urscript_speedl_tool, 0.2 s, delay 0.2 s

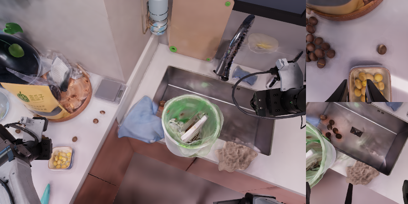R 325 527 265, -4 89 45, 99 -2 12, 98. L -395 692 193, -11 86 49, 99 12 1, 20. Camera 842, -2 89 45, 100 2 0

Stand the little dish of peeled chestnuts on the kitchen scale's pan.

speedl(in_tool([0.000, 0.000, 0.000, 0.00, 0.00, 0.00]), a=5) # right
rq_move(0) # right
speedl(in_tool([-0.029, -0.034, 0.001, 0.03, -0.03, -0.03]), a=5) # left
rq_move(211) # left
